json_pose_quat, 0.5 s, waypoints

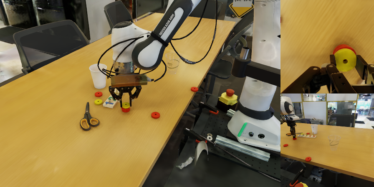R 480 203 34, 1 0 -100, 77 64 0, 37. Camera 29 830 587, 43 -72 -54, -86 -52 0
{"arm": {"position": [0.480, 0.203, 0.034], "rotation": [0.003, 0.426, 0.905, 0.001], "gripper": 0.037}}

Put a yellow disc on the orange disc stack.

{"arm": {"position": [0.480, 0.204, 0.034], "rotation": [0.003, 0.424, 0.906, 0.001], "gripper": 0.055}}
